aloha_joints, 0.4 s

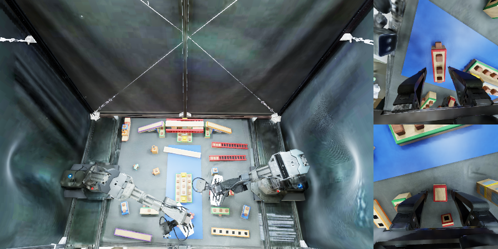R joints 11 4 43 -7 34 29, -53 -157 20, 4 17 -99, 98 -20 1, 53. L joints -22 37 -15 0 67 128, -194 -11 37, -1 -3 -100, 88 47 -3, 52. Camera -248 -11 1233, 45 0 -89, 1 -100 1
[-0.390, 0.638, -0.270, 0.004, 1.167, 2.239, 0.77, 0.197, 0.064, 0.744, -0.123, 0.594, 0.511, 0.79]

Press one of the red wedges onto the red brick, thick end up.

[-0.390, 0.663, -0.265, 0.005, 1.175, 2.233, 0.79, 0.197, 0.064, 0.746, -0.124, 0.593, 0.516, 0.80]
